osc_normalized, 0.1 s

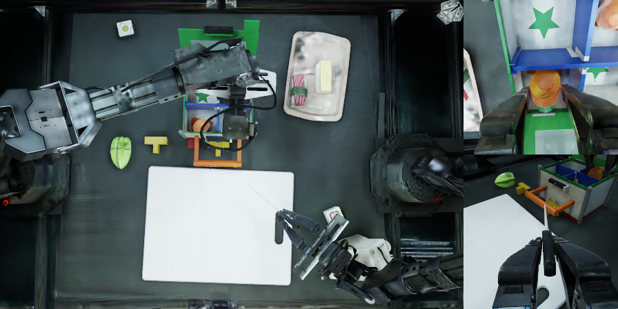R -89 -138 119, 63 75 -22, 77 -63 4, 10. L 189 -36 101, 0 -1 -100, 1 100 -1, 31. Camera -4 -6 856, 7 -2 -100, 0 -100 2

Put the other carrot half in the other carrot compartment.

[0.000, 0.000, 0.000, 0.000, 0.000, 0.000, 1.00, 0.002, 0.002, 0.006, 0.000, 0.000, 0.000, 0.36]
